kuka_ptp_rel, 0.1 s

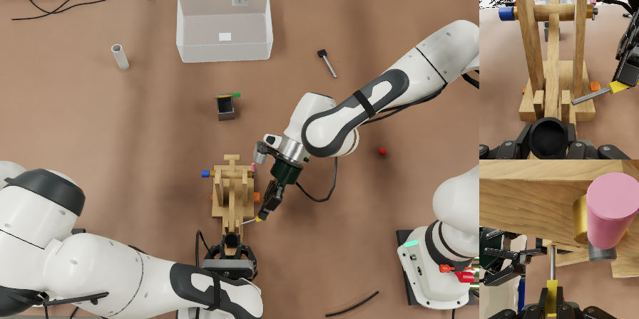R joints -20 55 70 -144 3 154 -34, 82 -67 106, -69 43 -58, 64 -1 -77, 12. L joints -116 34 3 -117 56 105 -150, 17 20 82, 87 -2 -50, -2 -100 1, 39. Camera -239 -15 1154, 42 1 -91, 0 -100 -1

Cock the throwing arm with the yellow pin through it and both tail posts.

R: PTP_REL {A1 -0.01, A2 0.00, A3 0.01, A4 0.02, A5 0.01, A6 0.00, A7 -0.05}
R: GRIP(0.0)
L: GRIP(0.3)
